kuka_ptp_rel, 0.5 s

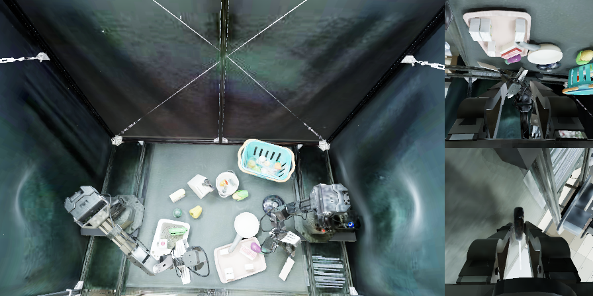R joints -2 9 60 53 64 -90, -150 -338 37, -73 -35 -59, -36 -53 76, 10. L joints -42 3 26 -118 -49 83, -175 57 176, 21 -76 -62, 96 27 -1, 30. Camera -206 -1 1244, 44 -1 -90, 2 -100 2

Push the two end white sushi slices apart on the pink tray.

R: PTP_REL {A1 0.06, A2 0.02, A3 -0.20, A4 0.01, A5 0.11, A6 0.19}
R: GRIP(0.0)
L: PTP_REL {A1 -0.05, A2 -0.01, A3 -0.02, A4 0.05, A5 -0.07, A6 0.05}
L: GRIP(30.2)
